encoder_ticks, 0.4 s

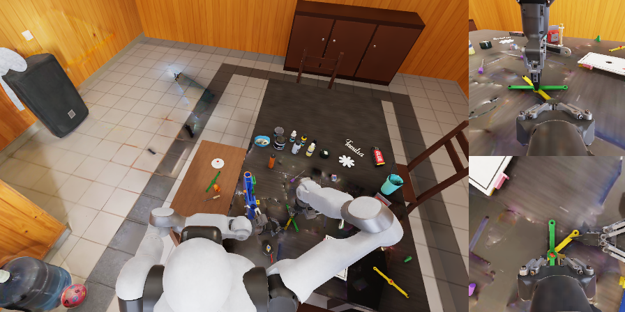R joints -99 -41 33 104 -55 41 -6, 407 -394 19, 6 3 -100, -23 97 2, 23. L joints 5 -83 63 -94 -63 25 -19, 357 -356 12, 24 -83 -50, -96 -28 0, 0. Camera -119 -62 1162, 63 -1 -77, 1 -100 2
919,1586,2426,3229,1418,2515,1979,23,2108,1103,2770,982,1334,2330,1831,0

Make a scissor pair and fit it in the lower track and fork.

922,1507,2371,3242,1675,2430,1878,0,2108,1103,2770,982,1334,2330,1831,0
